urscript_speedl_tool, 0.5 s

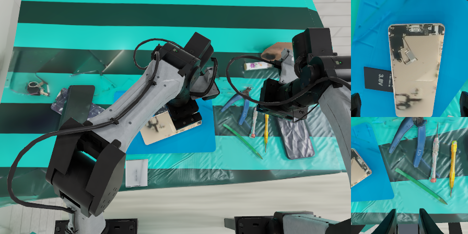R 209 651 234, -24 96 12, 95 26 -18, 21. L 6 721 261, 2 100 2, 40 2 -92, 92. Camera 814, 0 95 31, 100 0 0

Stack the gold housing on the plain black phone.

speedl(in_tool([0.001, 0.000, 0.000, 0.01, 0.00, -0.01]), a=5) # right
rq_move(198) # right
speedl(in_tool([0.000, 0.000, -0.001, 0.00, 0.00, 0.00]), a=5) # left
rq_move(15) # left
